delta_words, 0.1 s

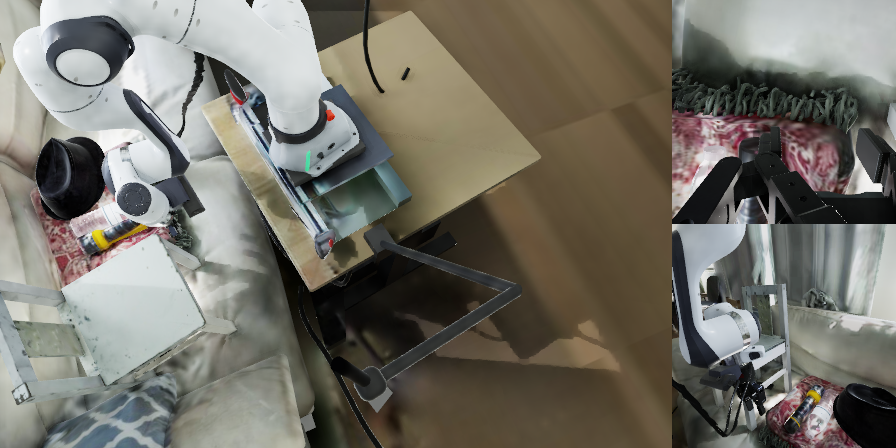R -465 1196 533, -11 94 31, 50 32 -80, 56. Camera 1358, 0 92 39, 100 0 0

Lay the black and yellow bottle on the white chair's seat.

R left 45 up 17 away 16 tipnear 2 cw 1 tipright 5 open 1
